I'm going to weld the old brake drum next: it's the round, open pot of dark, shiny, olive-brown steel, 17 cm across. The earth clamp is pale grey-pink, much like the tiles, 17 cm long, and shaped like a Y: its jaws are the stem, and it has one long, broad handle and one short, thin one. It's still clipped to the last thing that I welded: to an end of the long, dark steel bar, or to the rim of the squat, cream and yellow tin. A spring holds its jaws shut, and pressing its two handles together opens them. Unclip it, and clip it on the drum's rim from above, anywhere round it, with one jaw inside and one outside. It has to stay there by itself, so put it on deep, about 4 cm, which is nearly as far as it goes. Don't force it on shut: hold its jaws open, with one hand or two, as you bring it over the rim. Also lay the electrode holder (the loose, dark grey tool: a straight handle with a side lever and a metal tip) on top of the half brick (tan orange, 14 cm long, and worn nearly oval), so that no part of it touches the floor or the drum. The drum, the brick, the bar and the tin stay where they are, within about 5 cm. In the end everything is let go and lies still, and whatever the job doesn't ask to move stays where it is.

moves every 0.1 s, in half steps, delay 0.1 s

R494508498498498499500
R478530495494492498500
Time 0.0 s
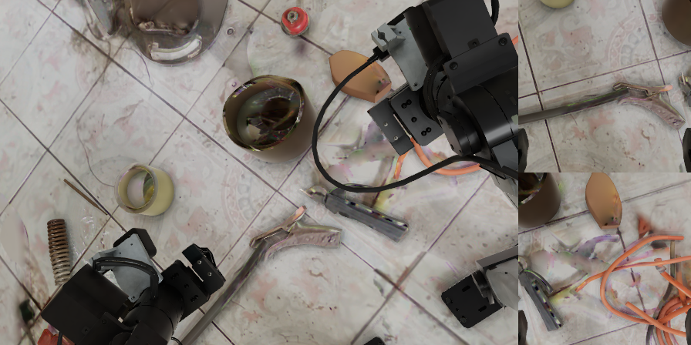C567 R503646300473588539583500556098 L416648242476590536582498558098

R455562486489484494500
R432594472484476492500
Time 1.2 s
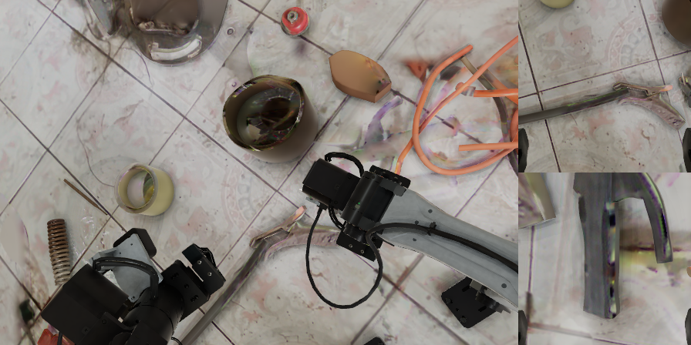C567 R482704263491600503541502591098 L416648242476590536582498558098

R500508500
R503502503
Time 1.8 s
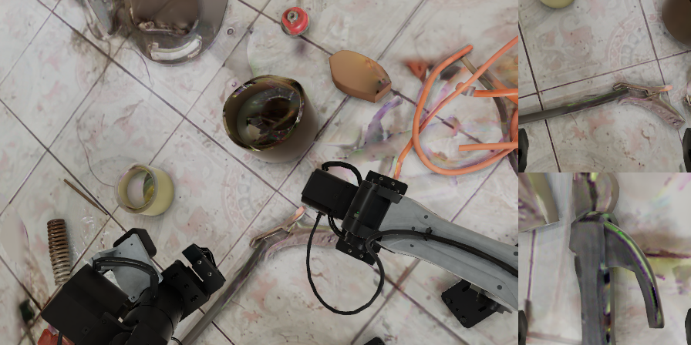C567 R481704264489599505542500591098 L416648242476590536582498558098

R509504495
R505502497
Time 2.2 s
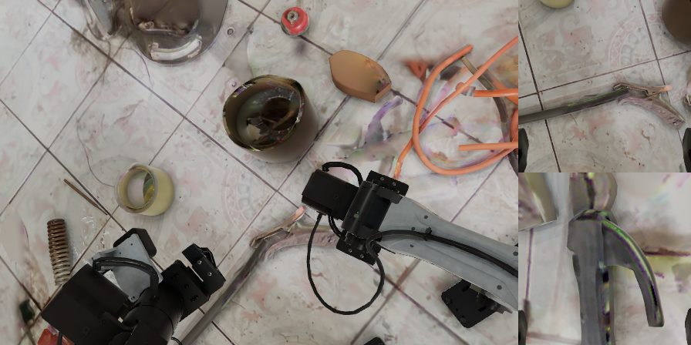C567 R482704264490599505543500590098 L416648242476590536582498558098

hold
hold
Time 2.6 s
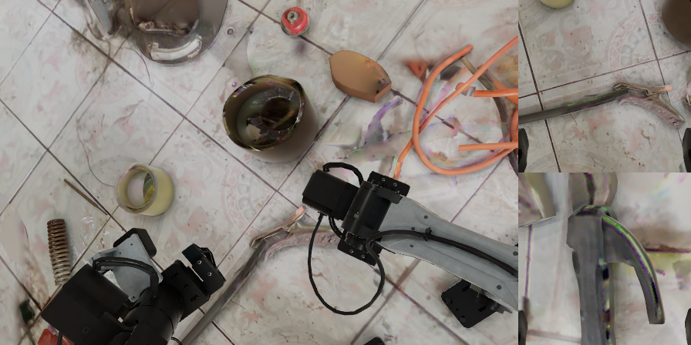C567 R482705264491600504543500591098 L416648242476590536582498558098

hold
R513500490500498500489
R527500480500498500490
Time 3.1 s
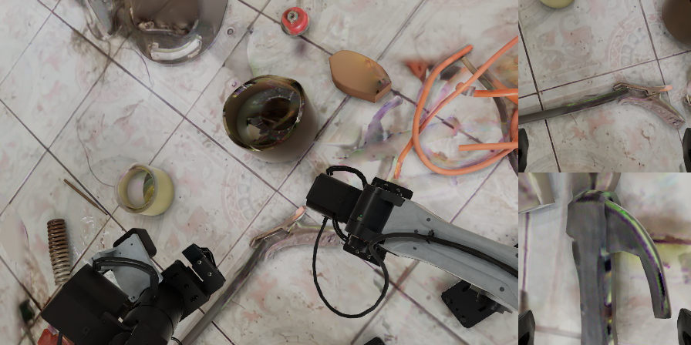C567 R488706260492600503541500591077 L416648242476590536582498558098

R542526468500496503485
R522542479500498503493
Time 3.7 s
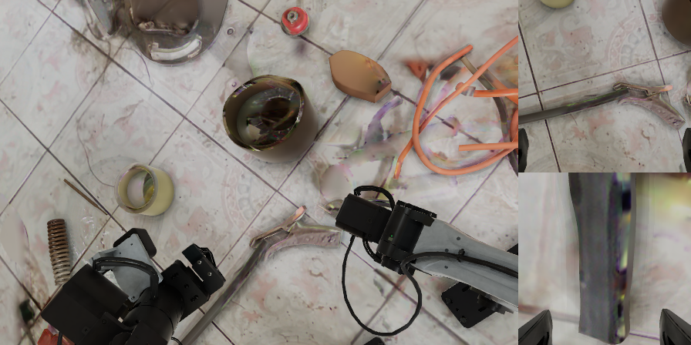C567 R494714255495600502540500592067 L416648242476590536582498558098

R480524509504500508500
R482522506502500507500
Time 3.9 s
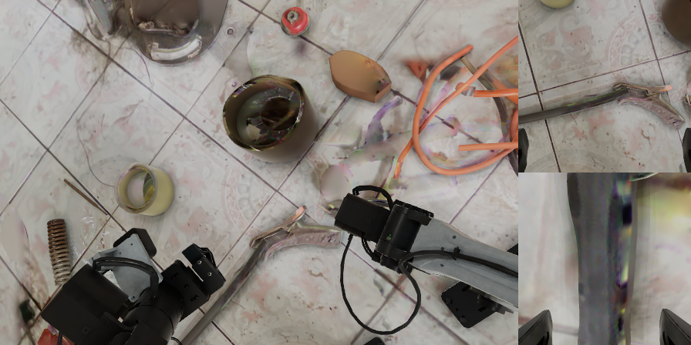C567 R494717256495600502540500592067 L416648242476590536582498558098

R481516507504500508500
R481514507504500508500
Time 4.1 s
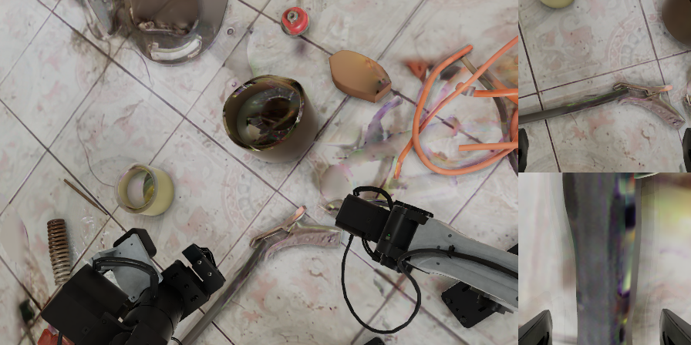C567 R493719256494600502539500592067 L416648242476590536582498558098

R484514507504500508500
R484516507502500507500
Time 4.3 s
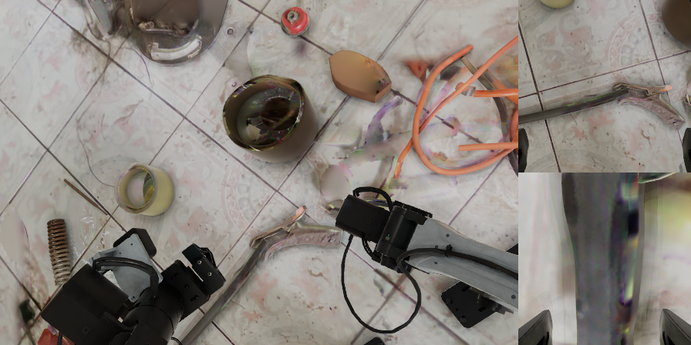C567 R493720256494600502539500592067 L416648242476590536582498558098

R486512507502500507500
R484506507502500507500
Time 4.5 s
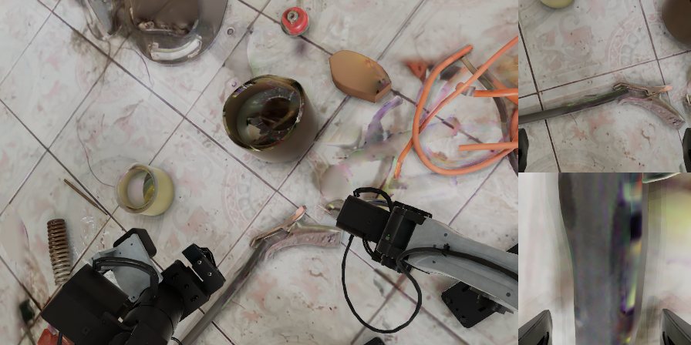C567 R493722256494600502539500592067 L416648242476590536582498558098

R486500507502500507500
R488498505501500506500
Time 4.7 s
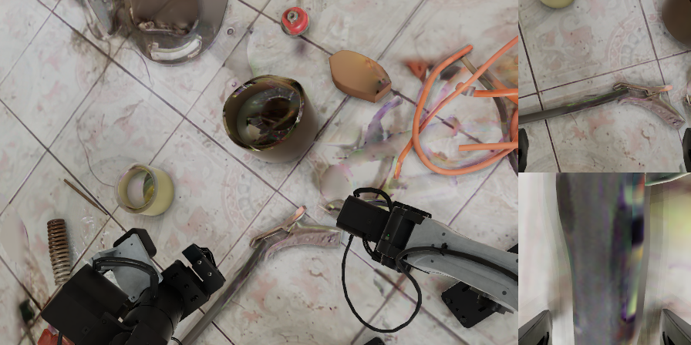C567 R493722256493600503539500592067 L416648242476590536582498558098

R489498504
R489498504
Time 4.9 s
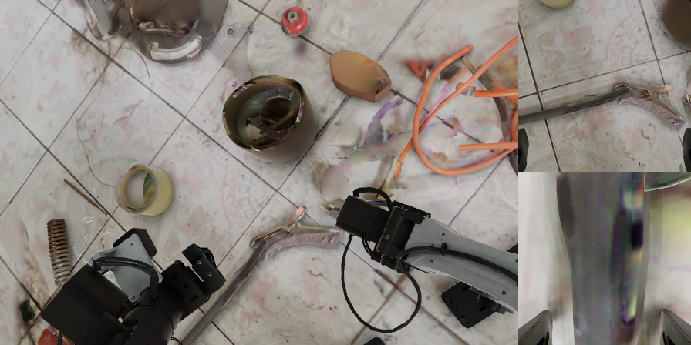C567 R492722256493600503539500592067 L416648242476590536582498558098

R490498502
R492496504
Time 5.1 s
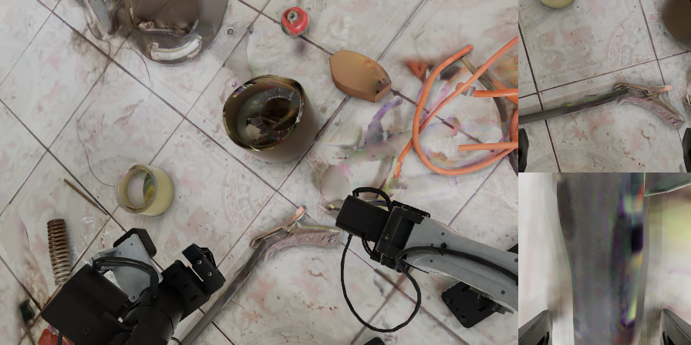C567 R492722256492600503539500592067 L416648242476590536582498558098

R495496503
R496496502
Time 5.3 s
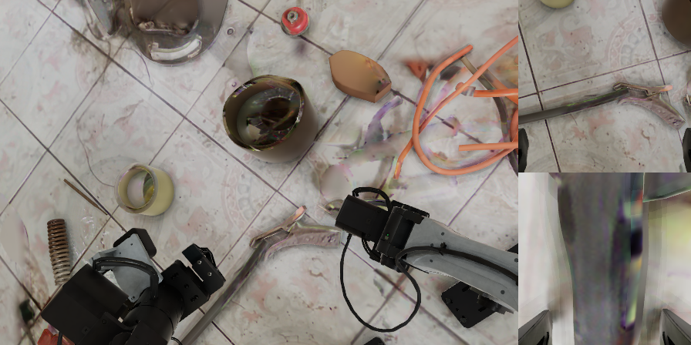C567 R492722256492600503539500592067 L416648242476590536582498558098

R496496502
R496498502
R496498502
R496498502
R497498500
R497498500
R496498502
R496498502
R499498502
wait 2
R499498502502500501460
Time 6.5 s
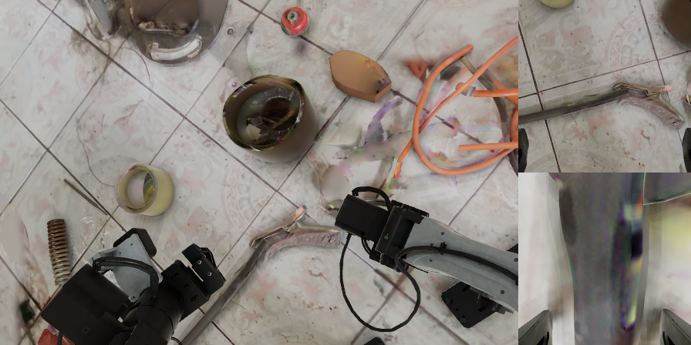C567 R492722256492600503539500592067 L416648242476590536582498558098

R499498502502500501460
R500498500502500501460
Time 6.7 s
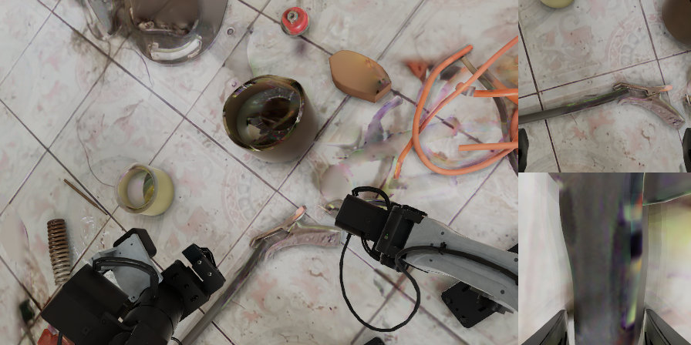C567 R491722257492600503539500592038 L416648242476590536582498558098

R500500500500500500463
R500500500502500501463
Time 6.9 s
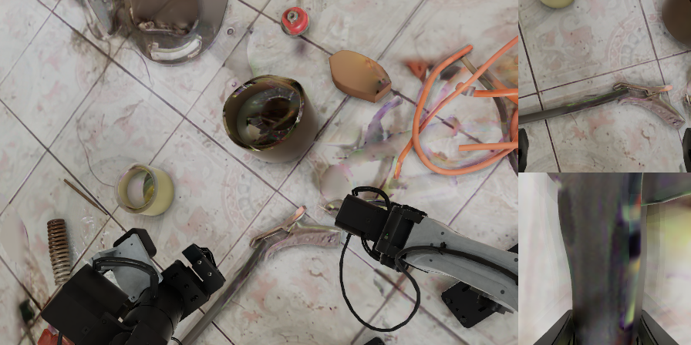C567 R491722257492600503539500592038 L416648242476590536582498558098

R500500500502500501463
R500478500
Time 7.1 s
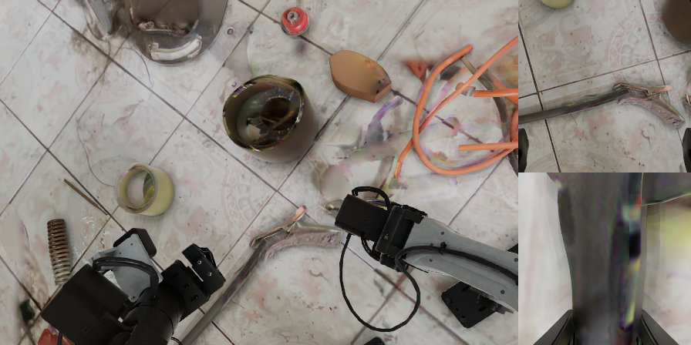C567 R492722257492600503539500592038 L416648242476590536582498558098

R501456498
R499418507
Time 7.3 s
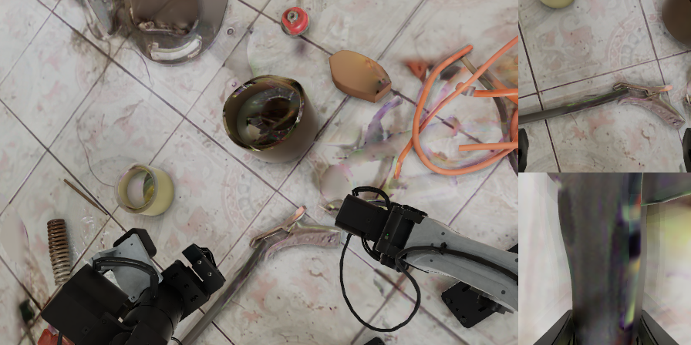C567 R493720256493600503539500592038 L416648242476590536582498558098

R496390515
R500386541502504501490
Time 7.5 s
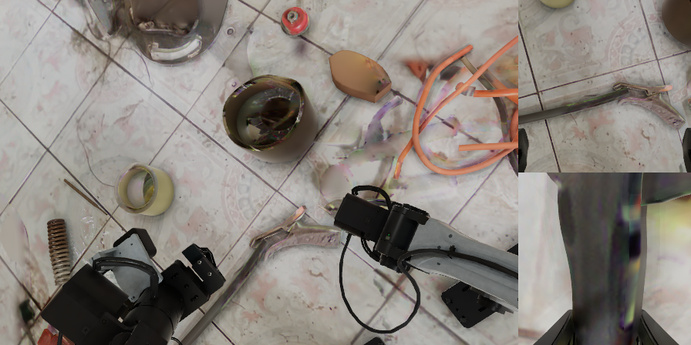C567 R491712257491600504539500592038 L416648242476590536582498558098

R513396560
R525426570498504493490
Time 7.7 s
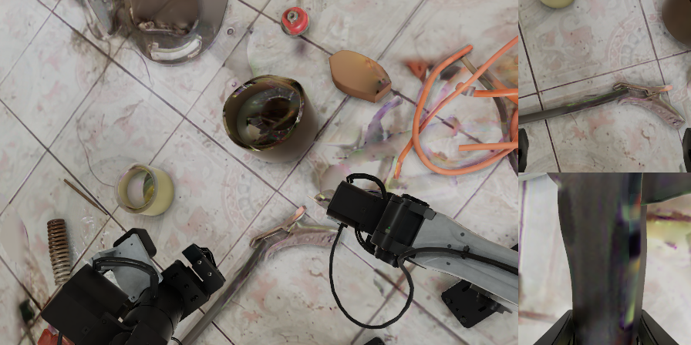C567 R490701265488599505544500590038 L416648242476590536582498558098

R528448567496498492490
R522466558496494492490
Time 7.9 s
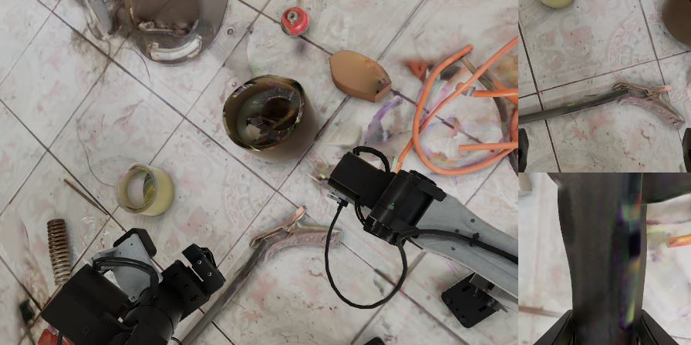C567 R492698269490599506546500589038 L416648242476590536582498558098

R520470561497492495490
R516468568498492499490
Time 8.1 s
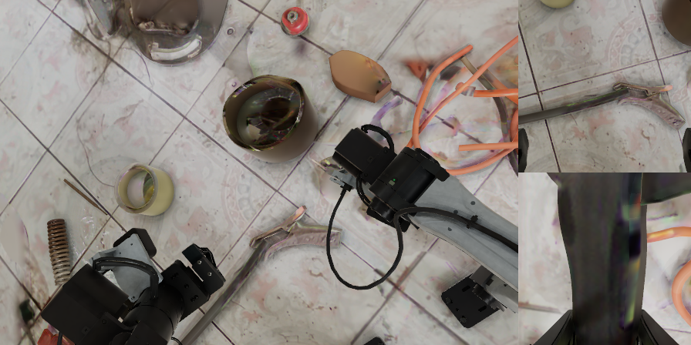C567 R494696274493600504546500589038 L416648242476590536582498558098

R513468568499494502490
R511472571500494503490
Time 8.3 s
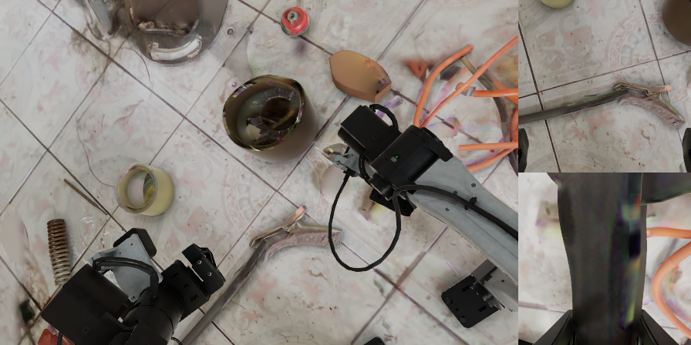C567 R496693281493600504547499588038 L416648242476590536582498558098

R508478574499494502490
R507482570497494503490
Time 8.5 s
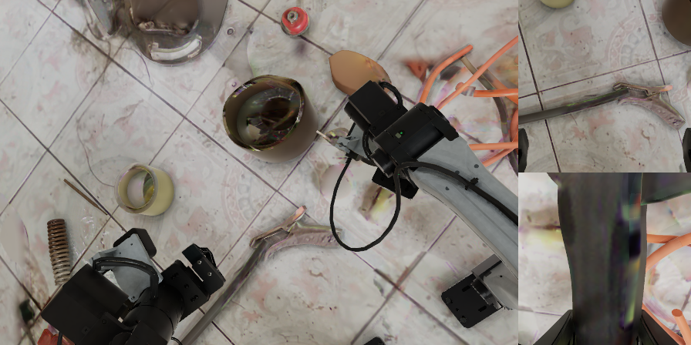C567 R498692288494600504547499588038 L416648242476590536582498558098

R503488575497494503490
R499492580499494504490
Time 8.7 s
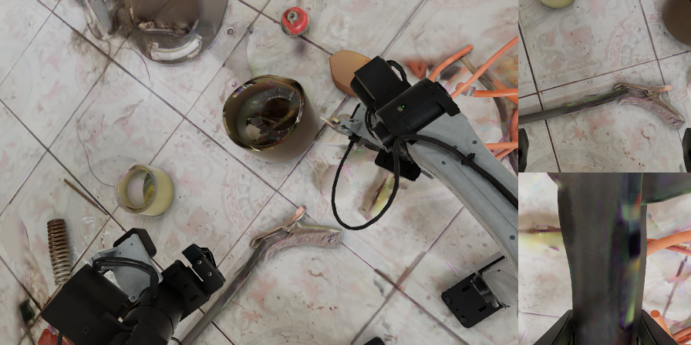C567 R499691295494600504547500588038 L416648242476590536582498558098

R494494576501494506490
R489498579502496504490
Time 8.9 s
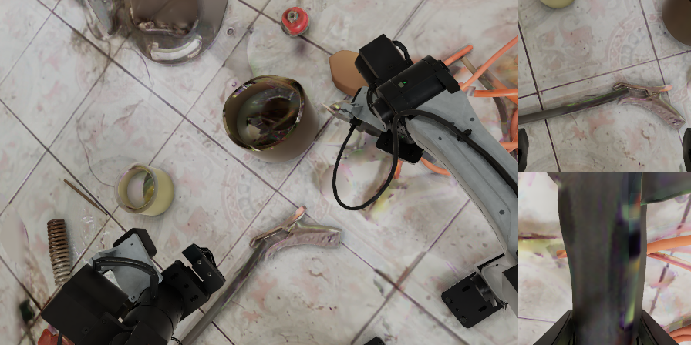C567 R499691300494600503547500588038 L416648242476590536582498558098

R482500581502496504490
R479502579501498506490
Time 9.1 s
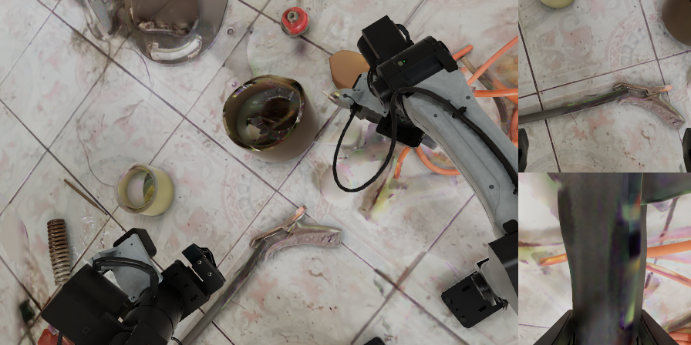C567 R499692307494600503547500588038 L416648242476590536582498558098

R473506579
R468510580
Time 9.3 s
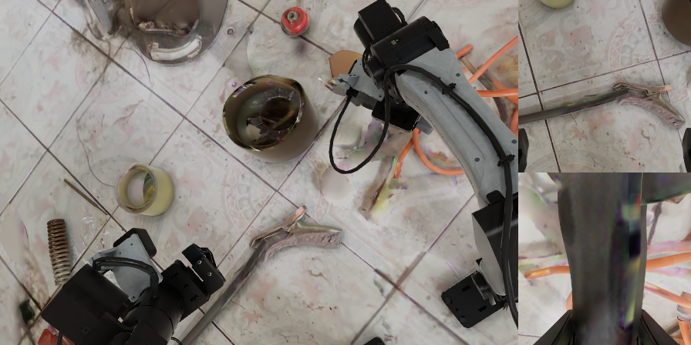C567 R497693314494600503547500588038 L416648242476590536582498558098

R463508573
R455512570
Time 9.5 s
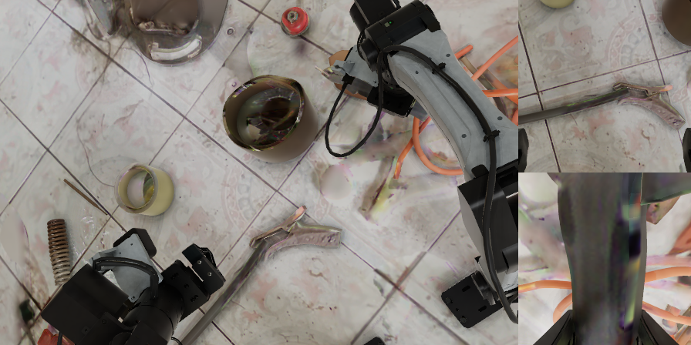C567 R494694320494600504547499588038 L416648242476590536582498558098

R455512561501502506490
R454512555
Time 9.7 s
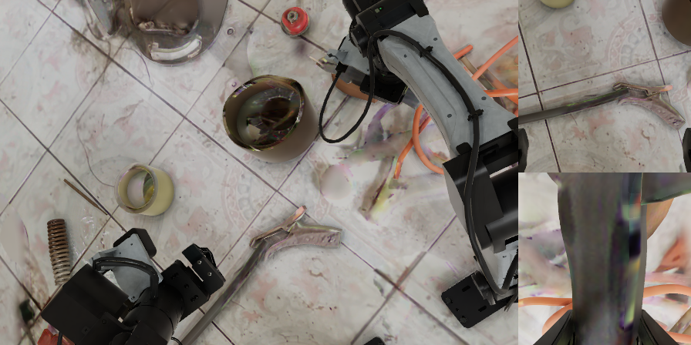C567 R492695324494600504547499588038 L416648242476590536582498558098

R465510539
R471514525
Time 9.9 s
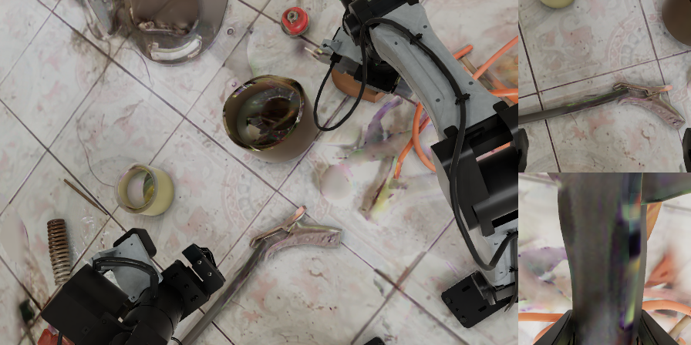C567 R490696329494600505547499588038 L416648242476590536582498558098

R474518515
R473522514
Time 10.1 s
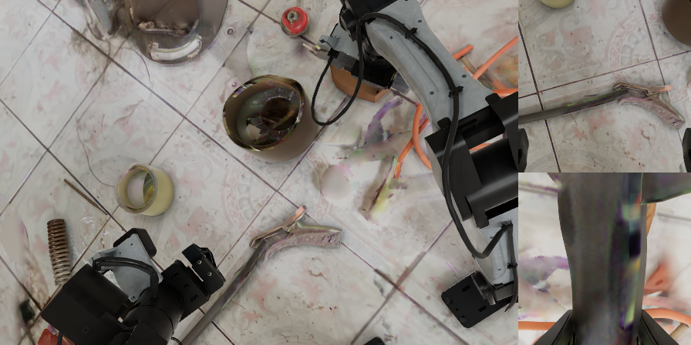C567 R490698330494600504547499588038 L416648242476590536582498558098

R474522515
R474518515
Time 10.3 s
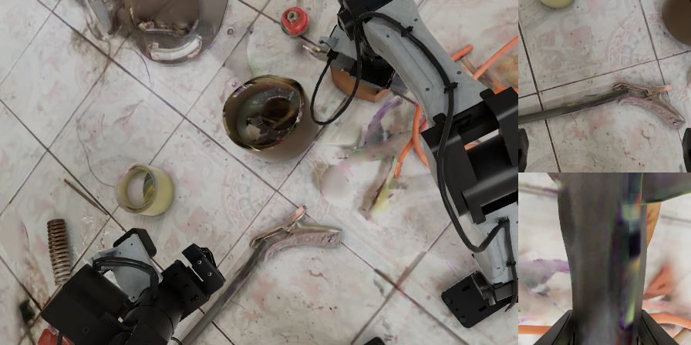C567 R489700330495600502547500588038 L416648242476590536582498558098

R475512518502502507490
R473510520502502507490
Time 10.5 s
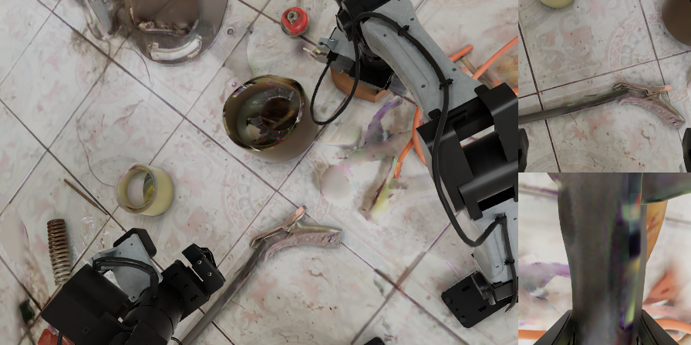C567 R489701331495600502547501588038 L416648242476590536582498558098

R473510520502502507490
R475510518502502507490
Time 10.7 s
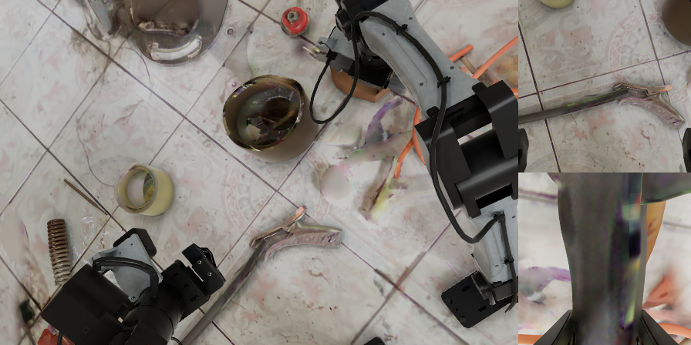C567 R488703332495600503547500588038 L416648242476590536582498558098

R477508512502502507490
R480504509501502506490
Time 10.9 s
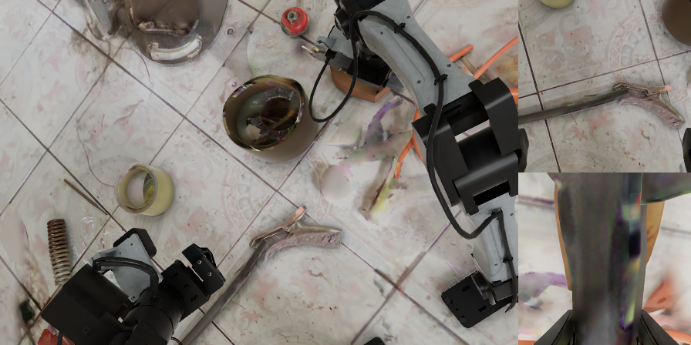C567 R488703333495600503547500588038 L416648242476590536582498558098

R481500507502502507490
R479500506501502506490
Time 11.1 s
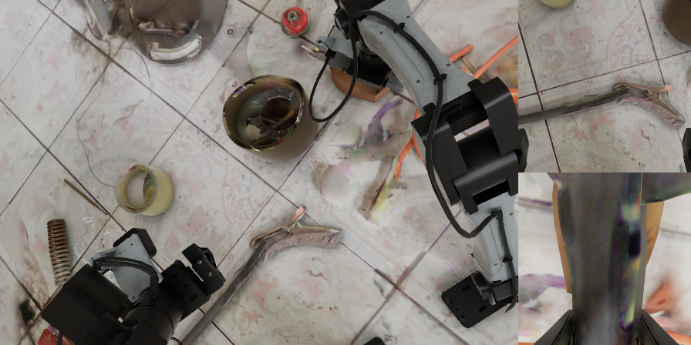C567 R488703333494600503547500588038 L416648242476590536582498558098

R481500505501502506490
R481500505501502506490
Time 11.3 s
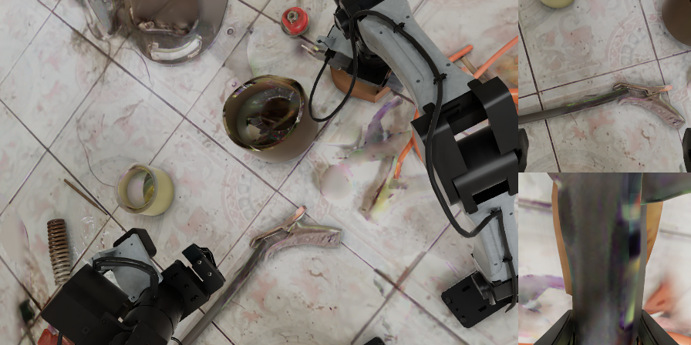C567 R487703333494600503547500588038 L416648242476590536582498558098

R485500503
R489500504
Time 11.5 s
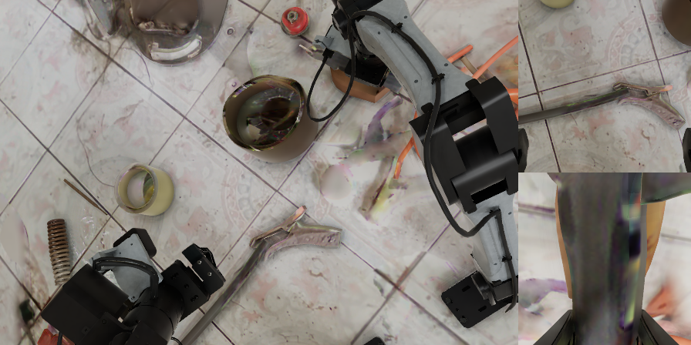C567 R486703333493600503547501588038 L416648242476590536582498558098

R495500503
R499500504
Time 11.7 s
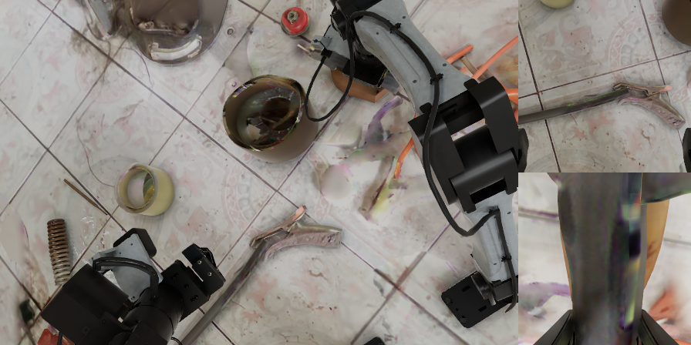C567 R485703333492600503548501588038 L416648242476590536582498558098

hold
hold
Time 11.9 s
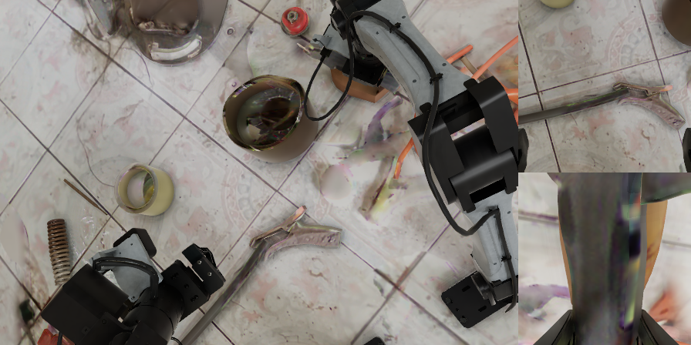C567 R485703334492600503548501588038 L416648242476590536582498558098

hold
R500510500500502500490
R500520500
R498518499
R502526494498504499490
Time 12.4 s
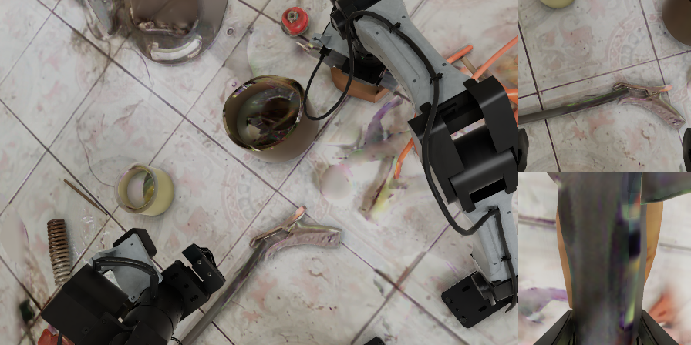C567 R484704335491599505549500587038 L416648242476590536582498558098

R503532490
R504536485495504496490
